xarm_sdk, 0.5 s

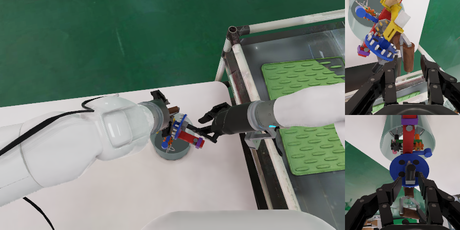R 533 -78 269, 21 50 -84, -91 41 1, 27. L 562 14 310, 47 -16 -87, 87 27 42, 36. Camera 235 -3 1037, 40 1 -92, 2 -100 0
right.set_servo_cartesian([533.2, -77.6, 268.9, 179.0, 33.1, -114.7])
right.set_gripper_position(240)
left.set_servo_cartesian([562.2, 14.1, 309.6, 154.5, 15.4, 99.9])
left.set_gripper_position(318)

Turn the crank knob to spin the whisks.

right.set_servo_cartesian([533.3, -77.6, 268.9, 179.0, 33.1, -114.7])
right.set_gripper_position(230)
left.set_servo_cartesian([568.3, 12.3, 298.1, 155.1, 16.4, 100.4])
left.set_gripper_position(320)
